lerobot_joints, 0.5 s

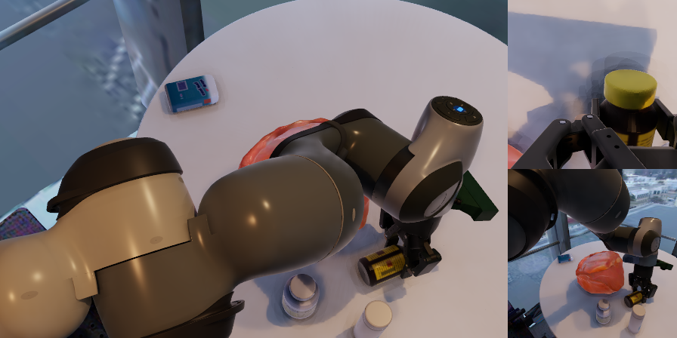R joints -45 48 27 -88 -38 117 -156, 590 -303 26, -23 -15 -96, -38 -89 23, 53. Camera 160 -379 995, 34 34 -87, 71 -71 0
{"j1.pos": -44.7, "j2.pos": 47.9, "j3.pos": 27.1, "j4.pos": -87.7, "j5.pos": -38.3, "j6.pos": 117.5, "j7.pos": -156.4, "grip.pos": 60}

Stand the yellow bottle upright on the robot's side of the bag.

{"j1.pos": -52.2, "j2.pos": 32.2, "j3.pos": 32.2, "j4.pos": -103.9, "j5.pos": -37.3, "j6.pos": 126.7, "j7.pos": -139.8, "grip.pos": 15}
